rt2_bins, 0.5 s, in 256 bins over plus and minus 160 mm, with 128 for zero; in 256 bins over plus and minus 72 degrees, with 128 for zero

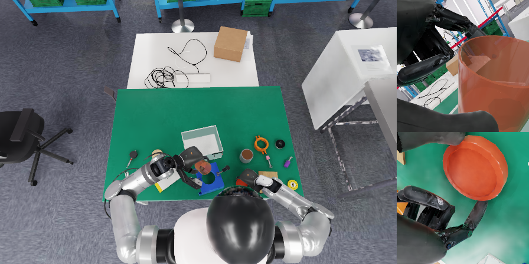R 278 -200 16, -3 4 -100, 74 67 0, 63, tips 36 121 126, 47 165 149, 30 99 79, 7 105 80, -18 110 73. L 325 46 283, 10 -19 -98, -63 75 -21, 58, tips 85 -115 113, 94 -154 139, 48 -91 76, 27 -99 79, 11 -103 74. Camera 51 53 1287, 42 0 -91, -4 -100 -2

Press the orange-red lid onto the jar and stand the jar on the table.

0 128 129 149 128 128 128 208 128 128 128 128 128 128 128 128 128 128 128 128 128 128 128 128 128 128 128 128 128 212 128 128 128 128 128 128 128 128 128 128 128 128 128 128 128
